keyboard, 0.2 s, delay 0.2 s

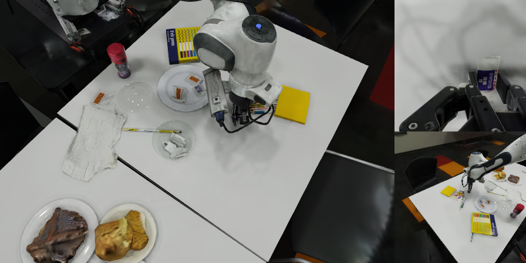R 123 704 415, 0 100 0, -10 0 99, 30. Camera 716, 0 89 46, 100 0 0

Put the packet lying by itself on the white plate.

> a1 r30 x19
